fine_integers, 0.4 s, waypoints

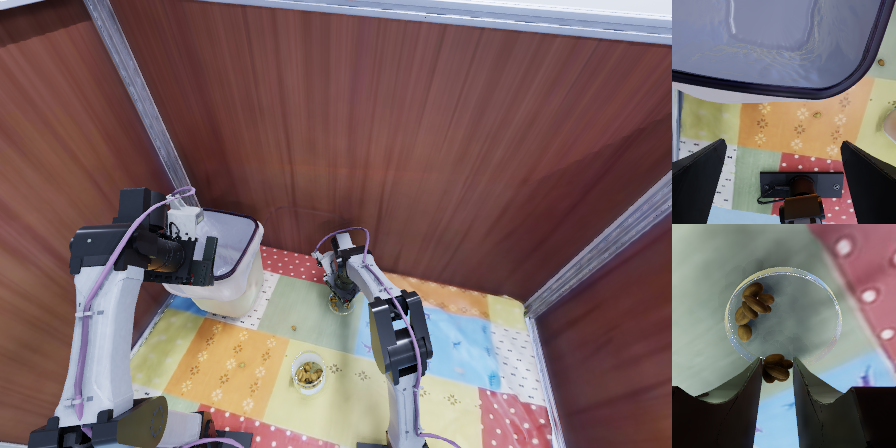R 389 -78 39, 14 18 -97, 70 -71 -3, 22. L 273 270 312, 49 -1 -87, -2 -100 0, 87. Camera -45 -56 871, 67 2 -74, 7 -100 3
38934,-7780,3880,-27910,-11466,-3023,2247,27264,26968,31228,30318,-235,7917,8698

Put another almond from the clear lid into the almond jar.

28113,-2648,13926,-27455,-11492,-4370,0,27280,26966,31251,30311,-234,7939,8700
